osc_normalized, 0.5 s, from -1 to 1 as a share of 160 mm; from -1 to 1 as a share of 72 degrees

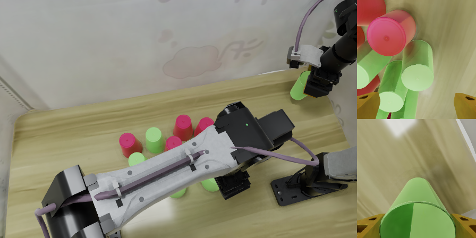R 255 -382 114, 6 9 -99, 82 -57 0, 58. L 81 -63 131, 0 -2 -100, -98 -18 1, 69. Camera -5 61 713, 37 -10 -92, -25 -97 0

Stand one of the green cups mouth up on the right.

[0.001, -0.002, 0.002, 0.000, 0.000, 0.000, -0.02, 0.000, -0.006, 0.005, -0.004, -0.006, -0.005, -0.50]
